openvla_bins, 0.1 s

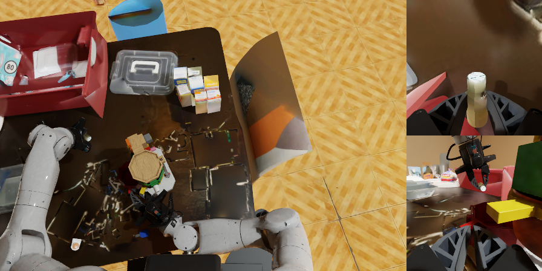R -240 203 1143, -76 -54 36, 63 -73 26, 4. L -450 -1 1217, 1 -8 100, -51 86 7, 28. Camera 1194, -1 -38 -92

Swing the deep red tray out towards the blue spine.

127 128 128 128 128 128 9 128 128 128 128 128 128 0
